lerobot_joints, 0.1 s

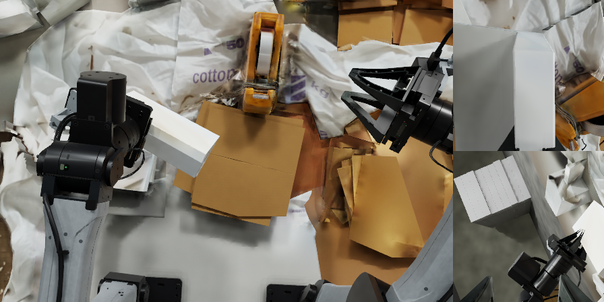R joints -24 99 119 -93 -78 38, 341 -160 433, 45 87 -19, -38 -1 -92, 42. L joints -4 80 87 -69 2 -75, 322 163 270, 47 -6 -88, 83 -32 47, 11. Camera 148 2 983, 17 1 -98, 5 -100 0
{"right_j1.pos": -24.0, "right_j2.pos": 98.5, "right_j3.pos": 119.3, "right_j4.pos": -92.7, "right_j5.pos": -78.3, "right_j6.pos": 38.1, "right_grip.pos": 43, "left_j1.pos": -3.9, "left_j2.pos": 79.8, "left_j3.pos": 87.2, "left_j4.pos": -69.0, "left_j5.pos": 1.9, "left_j6.pos": -74.9, "left_grip.pos": 12}

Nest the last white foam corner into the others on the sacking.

{"right_j1.pos": -24.1, "right_j2.pos": 98.5, "right_j3.pos": 119.3, "right_j4.pos": -92.8, "right_j5.pos": -78.5, "right_j6.pos": 38.1, "right_grip.pos": 44, "left_j1.pos": 4.9, "left_j2.pos": 78.3, "left_j3.pos": 83.1, "left_j4.pos": -74.5, "left_j5.pos": -9.6, "left_j6.pos": -71.7, "left_grip.pos": 7}
